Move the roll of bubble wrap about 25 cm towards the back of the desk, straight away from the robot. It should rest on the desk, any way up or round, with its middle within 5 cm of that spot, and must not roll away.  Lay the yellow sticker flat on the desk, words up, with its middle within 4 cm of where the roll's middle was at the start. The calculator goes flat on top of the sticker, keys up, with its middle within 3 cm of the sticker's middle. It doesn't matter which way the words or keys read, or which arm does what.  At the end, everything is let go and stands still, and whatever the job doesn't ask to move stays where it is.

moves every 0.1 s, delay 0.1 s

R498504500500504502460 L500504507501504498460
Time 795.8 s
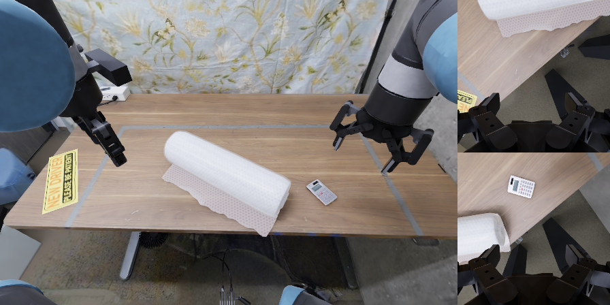C548 R565586321500600497574498433085 L441580323500600502573501432085

R497508501501507504460 L499509515502508497460
R494515501501514507460 L498517528503515493460
R492522502502520510490 L497526540504521491490
R489529502502526513474 L496534552505528488468
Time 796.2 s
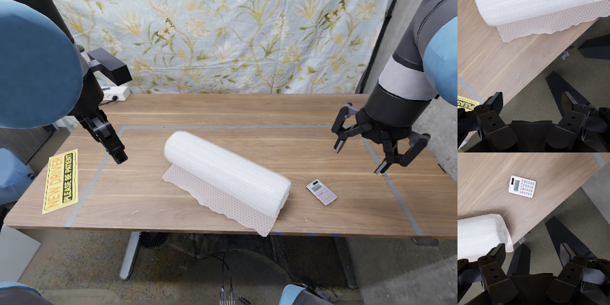C548 R565587322497600498570501429063 L441581327503600503569500428070

R487533503503531516489 L495539560506533486482
R486536503503534517500 L494543566507536485500
R485538503503535518500 L494545569508538484500
R485539503503536518500 L494546570508539483500
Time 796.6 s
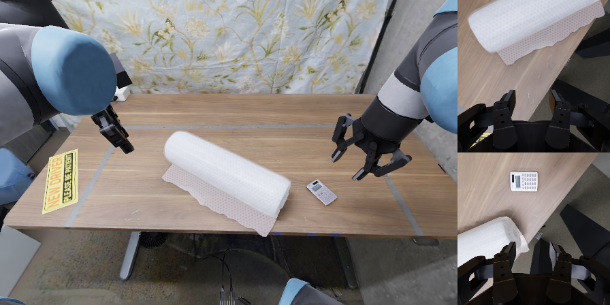C548 R562594323485599503551510414045 L440589341515599506548498412045

R484540503503536519500 L494546571508539483500
R484540503504537519500 L494546572508539483500
R485540503504537519500 L493546572508539483500
R485539504504537519500 L493546572508539482500
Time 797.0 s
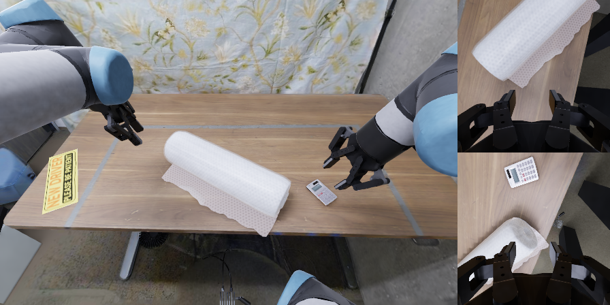C548 R558605324471595514517520403045 L439601360532595504513499401045

R485539504503537519500 L493546572508539482500
R485539504503536519500 L494546572508539482500
R485539504503536519500 L494546572508539482500
R486536503503533517500 L494542566508536484500
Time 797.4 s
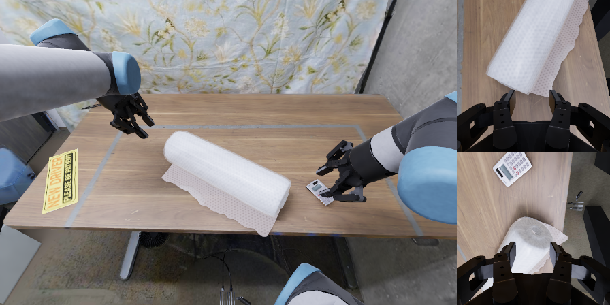C548 R555612325464590526488523403045 L438611375544590498484505401045

R487534503503531516500 L494539560507533485500
R489528502502526513500 L495533549506527488500
R491524502502522511500 L496528541504523490500
R493518501501516509500 L497521529503516492500
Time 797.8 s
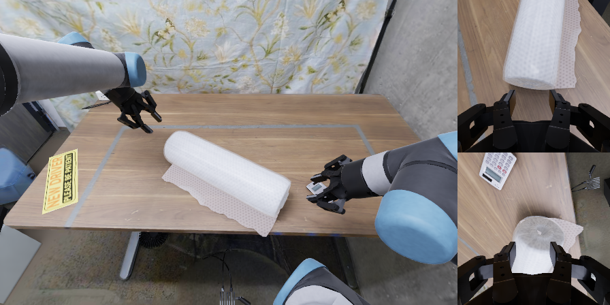C548 R552620326461584538460522411045 L437620390553584489458515410045

R495513500501511506500 L498515520502512494500
R496509499500507504500 L498510511501507496500
R497506499500504503500 L499507506500504498500
R498504499 L499504502
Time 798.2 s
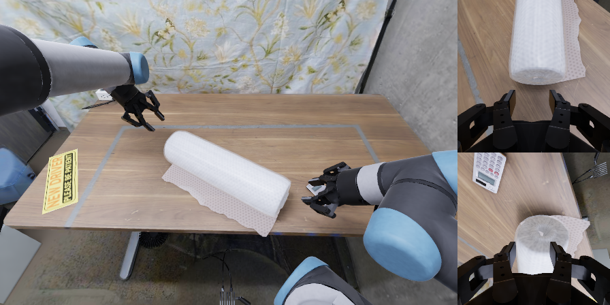C548 R551623326461581543450520416045 L436623396556581485449520416045

R499503499 L499503501
R499503499 L499502500
R499502499 L499502499
R499502499 L499502499
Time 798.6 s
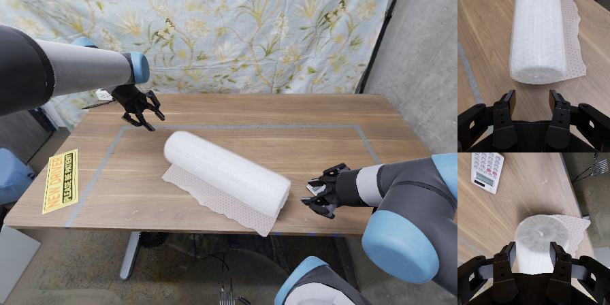C548 R551624326461581544448520417045 L436624397556581484448520417045

L499502499
hold
hold
hold
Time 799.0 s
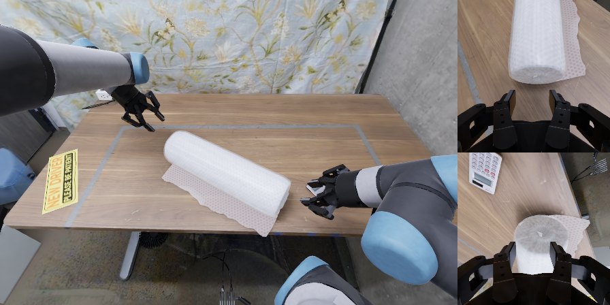C548 R550624326460581544448519417045 L436624397556581484448519417045

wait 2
R499505500 L503506499
R498511501 L506511499
R495523502 L510523498
R493533502500501500500 L515533497500501500500
R491541503 L518541496500502500500
R489545503500502500500 L521545496
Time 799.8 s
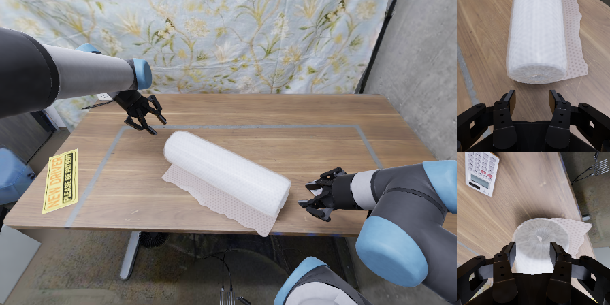C548 R550629327461581544448520417045 L438629396556581484448520417045

R486544505 L523544494500503500500
R484541506500502500500 L524541492
R481533508 L525533490
R480526509 L525527488
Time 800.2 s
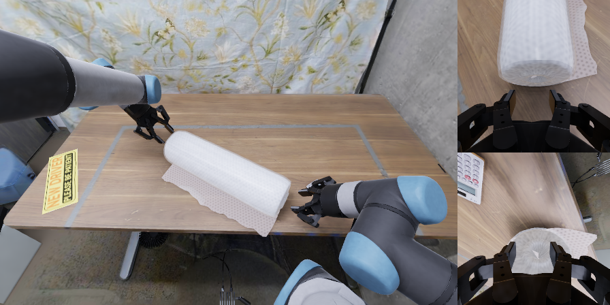C548 R547639328461581545447520418045 L442639395556581483447520418045

R480518509 L523519488
R481513509 L521514488
R485509507 L517509490
R488506506 L513505492
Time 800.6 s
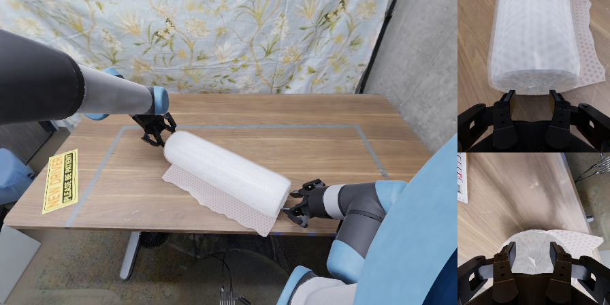C548 R543644330462581545446520418045 L447645393556581482446520418045

R492504504 L509502495
R495502502 L507500497
R497501501 L505499498
R497500501 L505499498
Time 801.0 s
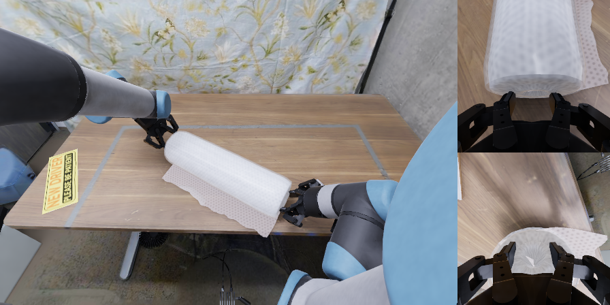C548 R541645331462581545446520418045 L449646392556581483446520418045

R498500501 L505499497
R498500501 L505499497
R498500501 L505499497
R497500500 L505499497
R497494504 L506493500
R497488507 L506487503
R499481521500498500500 L504481511499499500500
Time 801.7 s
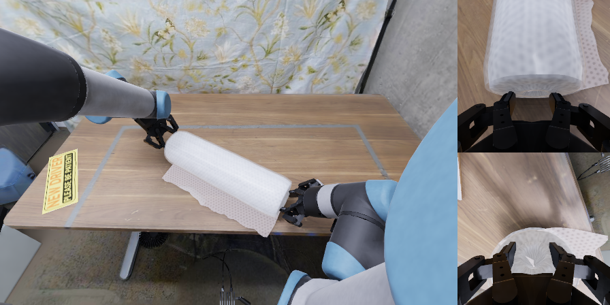C548 R541645332462581545446520418045 L449646392556581483447520418045

R501476534500496500500 L502475519500497500500
R505479559500491500500 L498478529500493500500
R508483580500487501500 L495483537500489500500
R511489601500483501500 L492489545499485499500
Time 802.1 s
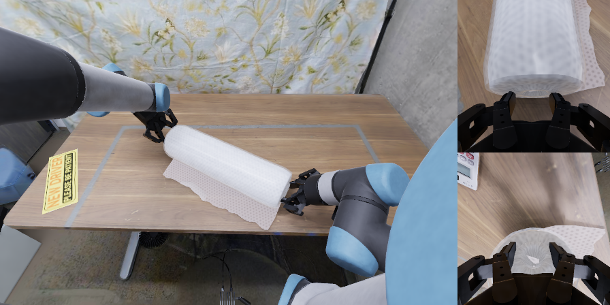C548 R542641339462582543448520417045 L448641396556581485449520416045

R512494616501481501500 L490494550499482499500
R511497625501479501500 L490497553499480499500
R510499630501478501500 L491498555500479499500
R508499633501478501500 L492499555500479499500
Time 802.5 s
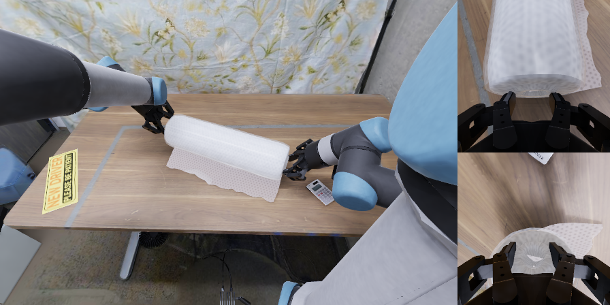C548 R546639365456582537461520410045 L445639408558581493461519410045

R506500634500478501500 L493499555500479499500
R504500629500479501500 L495499553500480499500
R502500624500479501500 L497499551500481499500
R500505608500482501500 L499504545500483499500
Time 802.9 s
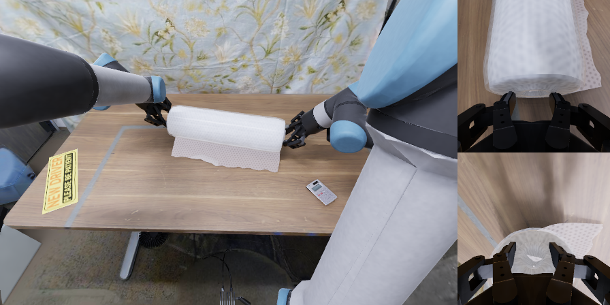C548 R549639397450581529477520405045 L442639421558581503478520404045

R498510595500484501500 L500509540500486499500
R496516571500489501500 L501515533500490499500
R495521551500492501500 L502520527500494500500
R494519532500495501500 L503518519500497500500
